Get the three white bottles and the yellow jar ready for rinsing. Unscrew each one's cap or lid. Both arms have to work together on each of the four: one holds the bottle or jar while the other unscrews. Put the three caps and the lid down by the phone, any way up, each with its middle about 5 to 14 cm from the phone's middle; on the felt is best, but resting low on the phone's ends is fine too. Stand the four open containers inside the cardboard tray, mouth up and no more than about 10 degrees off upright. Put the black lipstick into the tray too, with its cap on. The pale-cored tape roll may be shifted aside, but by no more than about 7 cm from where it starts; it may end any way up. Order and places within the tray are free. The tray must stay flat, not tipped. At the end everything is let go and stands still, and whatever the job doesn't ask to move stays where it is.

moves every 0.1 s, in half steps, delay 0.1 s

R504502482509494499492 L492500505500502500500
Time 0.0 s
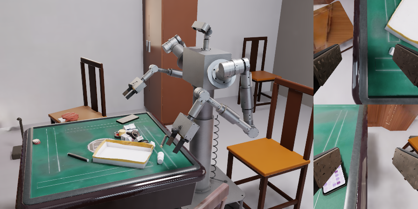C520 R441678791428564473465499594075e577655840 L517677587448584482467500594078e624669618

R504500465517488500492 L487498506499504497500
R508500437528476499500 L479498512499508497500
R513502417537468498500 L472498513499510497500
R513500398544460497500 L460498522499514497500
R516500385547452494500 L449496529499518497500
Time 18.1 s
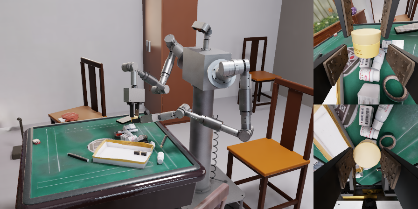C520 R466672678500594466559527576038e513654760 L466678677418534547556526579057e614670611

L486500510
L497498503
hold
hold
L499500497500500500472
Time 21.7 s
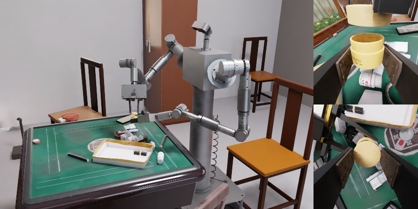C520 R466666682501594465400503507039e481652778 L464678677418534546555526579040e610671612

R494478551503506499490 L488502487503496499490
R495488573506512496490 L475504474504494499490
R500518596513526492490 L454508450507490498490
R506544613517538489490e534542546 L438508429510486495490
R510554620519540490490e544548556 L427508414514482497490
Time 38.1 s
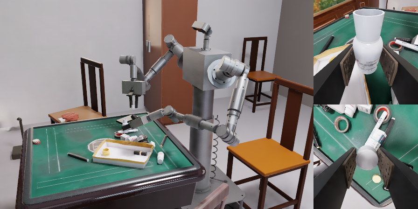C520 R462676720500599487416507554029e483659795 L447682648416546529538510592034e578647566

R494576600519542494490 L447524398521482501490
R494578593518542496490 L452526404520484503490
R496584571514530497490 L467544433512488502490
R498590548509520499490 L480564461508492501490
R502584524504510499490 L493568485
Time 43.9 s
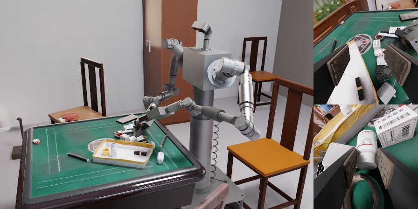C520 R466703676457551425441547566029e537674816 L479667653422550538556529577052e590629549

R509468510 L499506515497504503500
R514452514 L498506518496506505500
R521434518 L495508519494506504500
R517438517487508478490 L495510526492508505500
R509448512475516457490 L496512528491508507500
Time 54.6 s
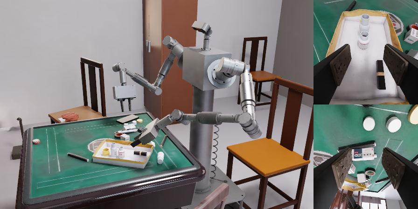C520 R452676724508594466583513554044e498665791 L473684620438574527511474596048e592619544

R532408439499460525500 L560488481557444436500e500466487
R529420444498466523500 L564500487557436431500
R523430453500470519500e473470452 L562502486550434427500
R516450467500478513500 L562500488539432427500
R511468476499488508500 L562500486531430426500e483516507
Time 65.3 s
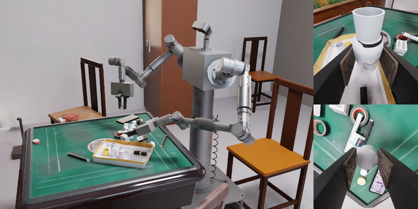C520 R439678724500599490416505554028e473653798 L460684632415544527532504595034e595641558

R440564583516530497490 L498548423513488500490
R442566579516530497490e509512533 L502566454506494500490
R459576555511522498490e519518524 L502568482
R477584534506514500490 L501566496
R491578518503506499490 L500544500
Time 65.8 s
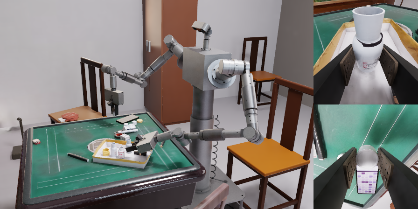C520 R428696739500600500428500570029e475656806 L459699623413543525528500596034e606647563

R498570506 L499524502
R502546501 L499518502e508518520
R504526501 L500518500
R500520500 L502510501
R500518500
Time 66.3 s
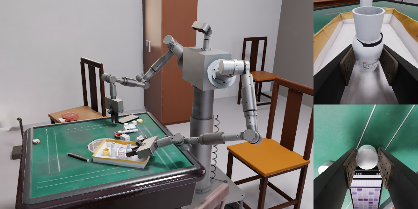C520 R427708739501600500429501571029e479659808 L460704622413543525528500596034e608651569

R500510500
hold
hold
hold
R500500500499500502515 L500500500500500500514
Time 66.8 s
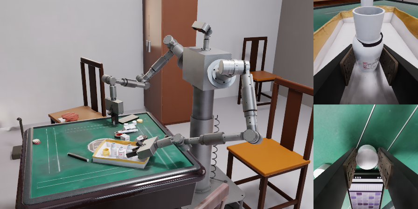C520 R427709739501600500429501571029e479659808 L460704622413543525528500596034e608651569

R500500500500500500515 L500500500500500500514
R502500501500500500505 L500500500500500500505
hold
hold
hold
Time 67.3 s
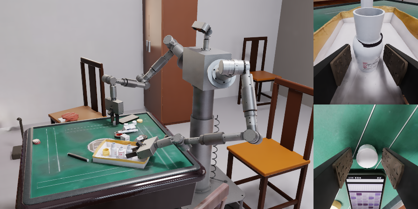C520 R427709739501600500429501570043e479659808 L460704622413543525528500596047e609650568

R500482500 L510492497
R500462500 L519482494
R500434500 L534466489
R498410499 L546456485
R498426499 L550444484
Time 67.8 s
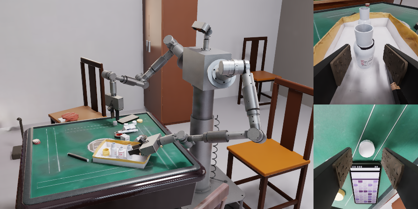C520 R428696740501600501429500570043e476657807 L466697622413542526528500596047e614646565

R498448499 L550436484
R500474500 L546436485
R500494500 L543440486
L532456488
L520472492
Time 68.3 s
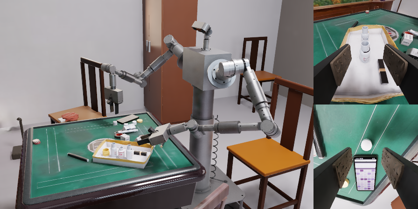C520 R427689739500600500429500570043e473654806 L478680618413543526528500596047e623634557

L510488497
hold
hold
hold
hold
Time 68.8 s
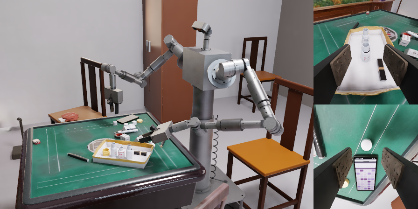C520 R427689739500600500429500570043e473654806 L479679618413543525528500596047e624631556

hold
hold
hold
hold
hold
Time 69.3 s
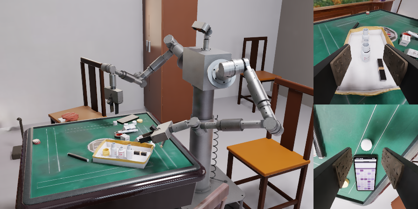C520 R427689739500600500429500570043e473654806 L479679618413543525528500596047e624631556

hold
hold
hold
hold
hold
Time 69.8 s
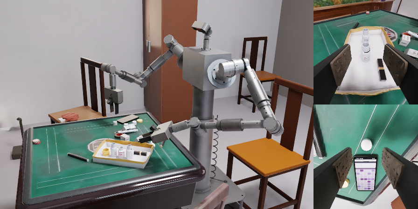C520 R427689739500600500429500570043e473654806 L479679618413543525528500596047e624631556

done
